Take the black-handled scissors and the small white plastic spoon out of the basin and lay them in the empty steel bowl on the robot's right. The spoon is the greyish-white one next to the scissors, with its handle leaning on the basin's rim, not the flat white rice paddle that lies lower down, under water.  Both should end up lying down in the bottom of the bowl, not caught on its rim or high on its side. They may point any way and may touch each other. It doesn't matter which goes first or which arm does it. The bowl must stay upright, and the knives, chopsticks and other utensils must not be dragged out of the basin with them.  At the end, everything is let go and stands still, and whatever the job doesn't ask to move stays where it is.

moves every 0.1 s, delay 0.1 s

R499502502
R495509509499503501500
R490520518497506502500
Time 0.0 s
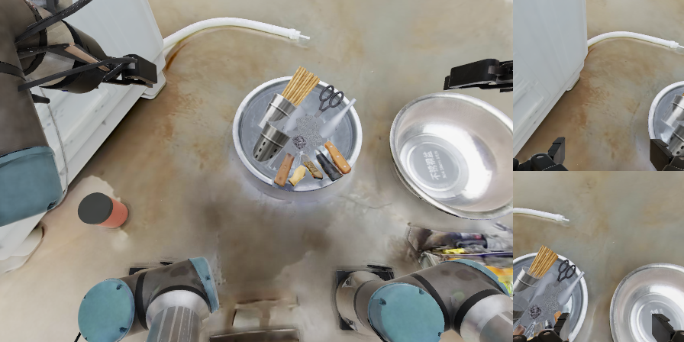C570 R589593322501587548600501497088 L443595324498588547600501503088

R482535529496510502500
R475550539494514503500
R467564546493518503500
R461577550493522503500
R455588550493525502500
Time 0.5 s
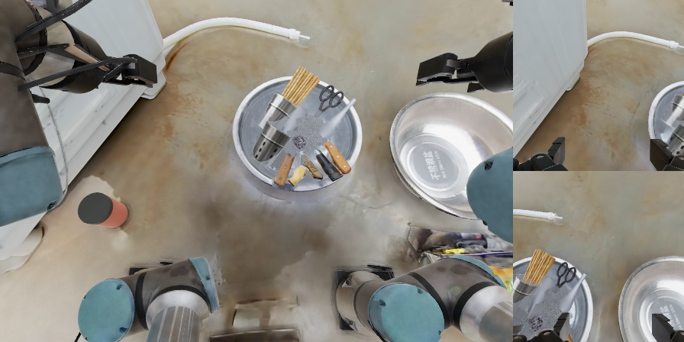C570 R583605331504590544599503485088 L443595324498588547600501503088

R451597547493526502500
R449604542494528501500
R449607535495528500500
R451607527497528498500
R454604519499526497500
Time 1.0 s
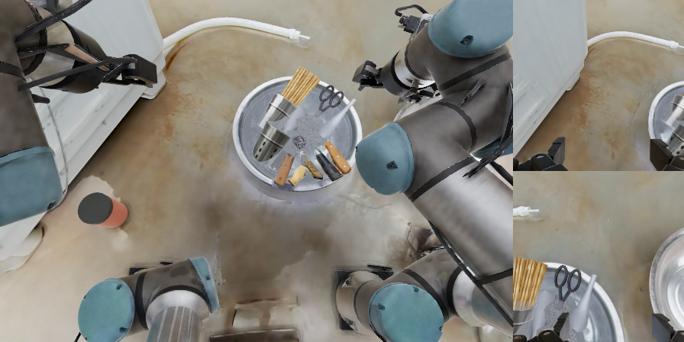C570 R569633345513593535591503458088 L443595324498588547600501503088

R459597512500524497500
R464588505501522497500
R470576501502519497500
R477562498502515497500
R484545498502511498500
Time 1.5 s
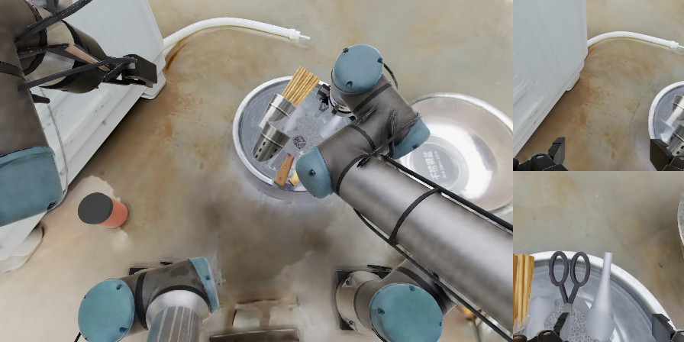C570 R557661349524592530578500437088 L443595324498588547600501503088

R490529498501507498500
R494517499501504499500
R497509499
R498504499
R499502500
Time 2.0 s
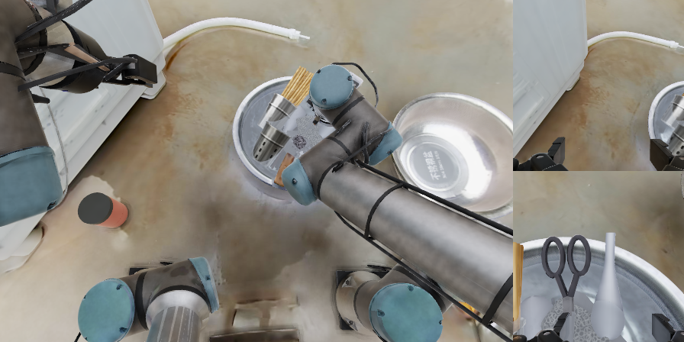C570 R554670348528591530573500432088 L443595324498588547600501503088

hold
hold
hold
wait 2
R503505502500501500472
R506509505501501499472
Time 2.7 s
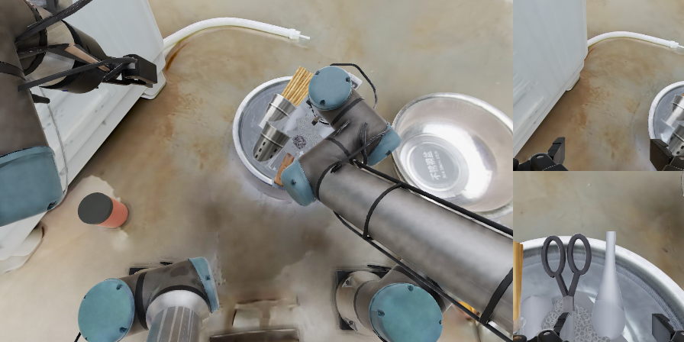C570 R553671348528591530573500431088 L443595324498588547600501503088

R508514507501502499472
R509513507501502498490
R509516507501502499487
R509517507
R509519508
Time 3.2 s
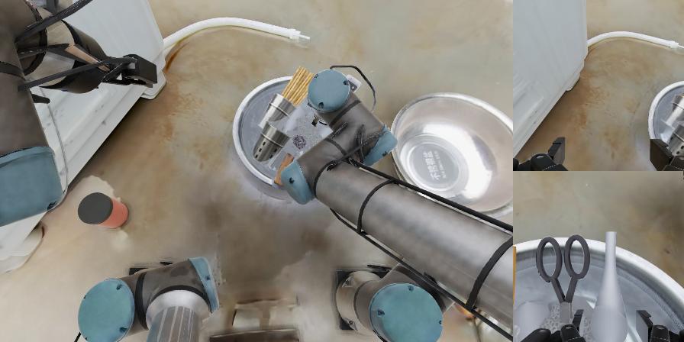C570 R555674350529591530572500430060 L443595324498588547600501503088

R508517507
R507515506
R506513505
R505511504
R504509503
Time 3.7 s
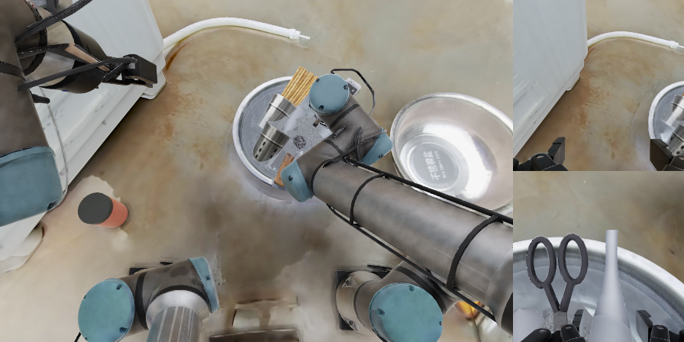C570 R557679352530591530571500430060 L443595324498588547600501503088

R503507502500500500460
R503505501500500500460
R502503501500500500460
R502502500
R501501500500500500460
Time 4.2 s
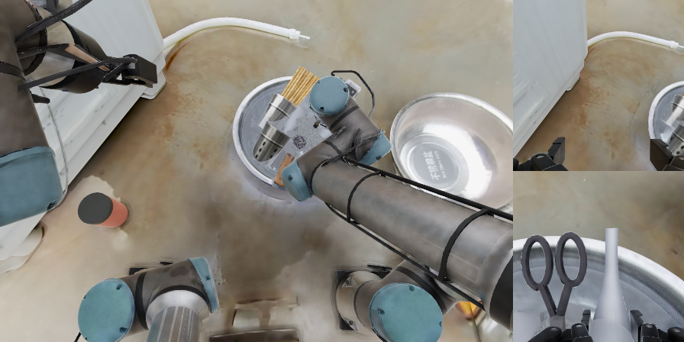C570 R558681352530591530571500430043 L443595324498588547600501503088

R501500500500500500460
R501495500500500500460
R501490500500500500460
R502479500
R502468500
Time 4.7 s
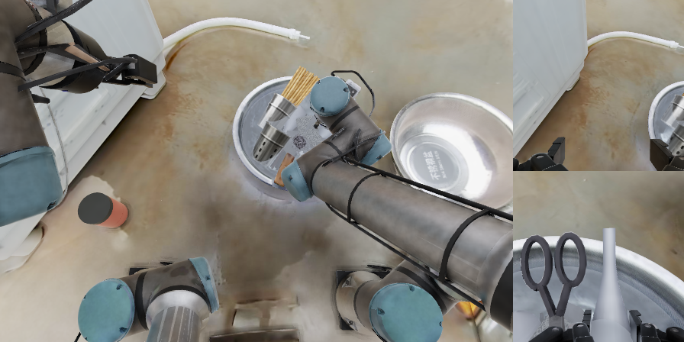C570 R558681352530591530571500430042 L443595324498588547600501503088

R507453499
R512443497
R519435495
R524431493
R528429492
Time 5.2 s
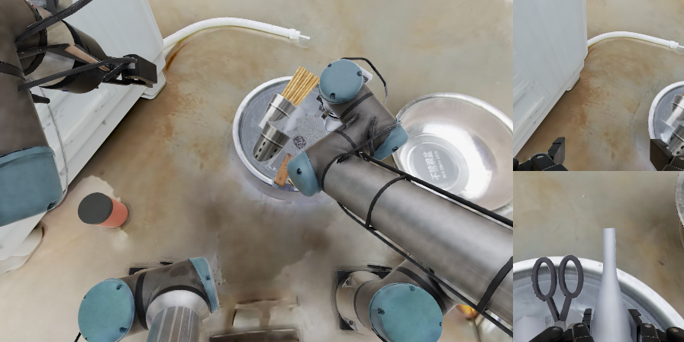C570 R561665351530590530571500430042 L443595324498588547600501503088

R530428491
R523445492
R516462494
R509477497
R505488499
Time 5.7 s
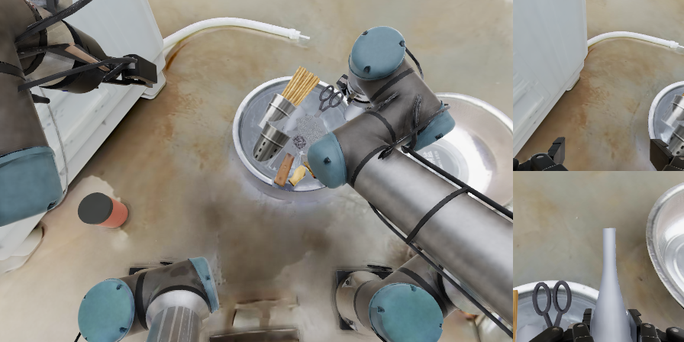C570 R568650349530590530571500430042 L443595324498588547600501503088

R502493500
R501496500
hold
hold
hold
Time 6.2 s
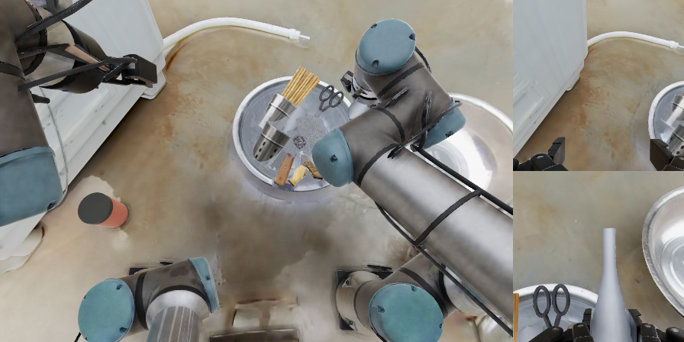C570 R569647349530590530571500430042 L443595324498588547600501503088

R499502500
R499502500
R499502500
R500502500
R500502500
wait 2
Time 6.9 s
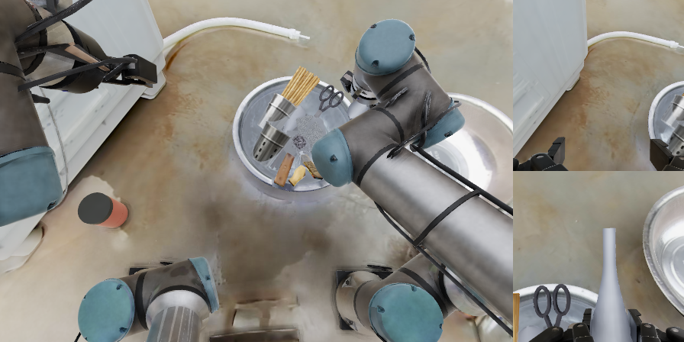C570 R569647349530590531571500430042 L443595324498588547600501503088

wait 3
R504500500499500500490
R516503499497500500490
R533506498493500500490
R555510495489500501490
R575514492486499502490
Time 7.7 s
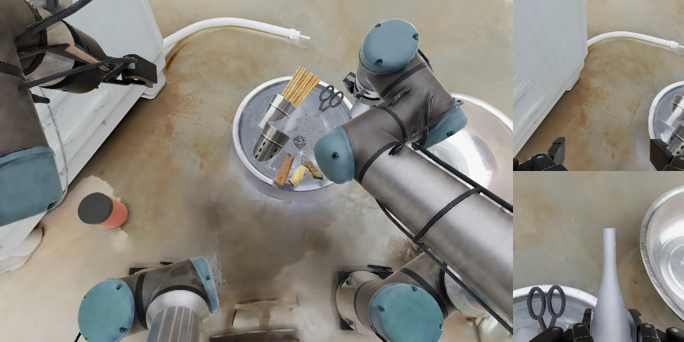C570 R572648349530591528571498430042 L443595324498588547600501503088

R593517486483499504490
R607520478482498507490
R617521469482498510490
R622521460483497512490
R594516467488498510490
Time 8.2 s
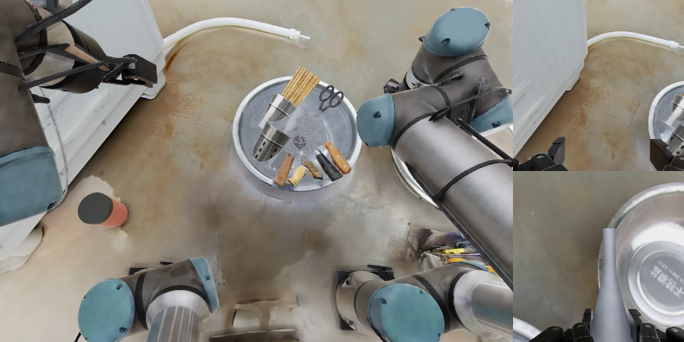C570 R600654344525596512573489432042 L443595324498588547600501503088

R592515461490498512490
R590514456492498513490
R592514450493498515490
R589513446495497515490
R580511447497498514490
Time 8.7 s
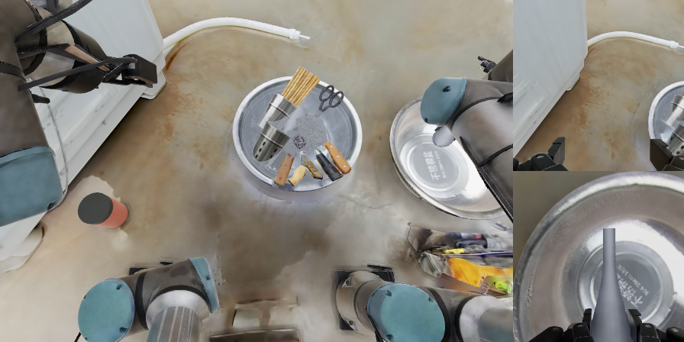C570 R629659332512599501576491435042 L443595324498588547600501503088

R566509453499498512490
R549506464500499509490
R532504476501499506490
R519502486501500503490
R510500493
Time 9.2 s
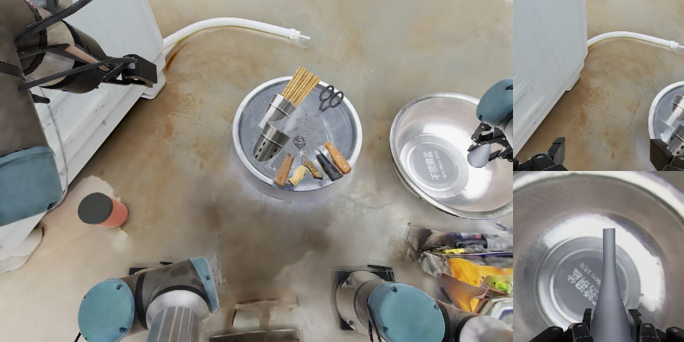C570 R648662319501600499577499437042 L443595324498588547600501503088

R505499497
R503499499
hold
hold
hold
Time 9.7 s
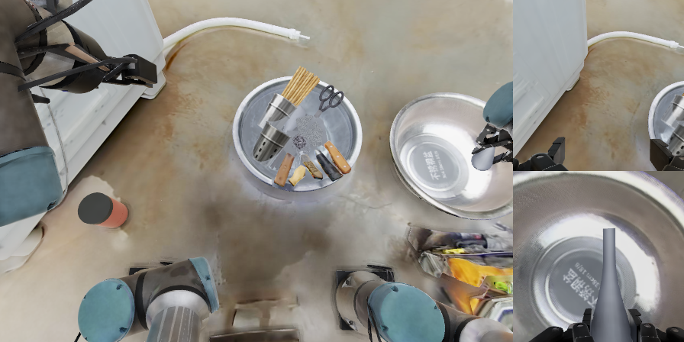C570 R649662318500600500577500437042 L443595324498588547600501503088

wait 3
R499506501
R499512501
R499518500
R499523499
R499525499
R499524499
